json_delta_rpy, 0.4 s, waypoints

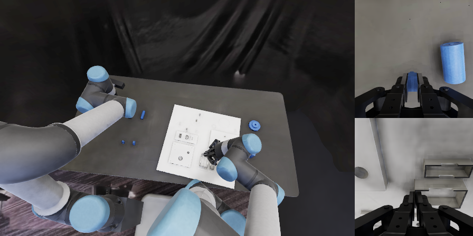R 303 -182 39, 6 43 -90, -99 14 0, 3. L 499 316 57, -1 0 -100, -25 -97 0, 11. Camera 40 -42 951, 44 3 -90, 10 -100 2

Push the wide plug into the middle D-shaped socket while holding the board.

{"right": {"rotation": {"roll": 0.0, "pitch": 0.1, "yaw": 0.0}, "grip": 0.00}, "left": {"position": {"x": 1.4, "y": -1.4, "z": 19.7}, "rotation": {"roll": 0.0, "pitch": -0.2, "yaw": 0.0}, "grip": 0.00}}
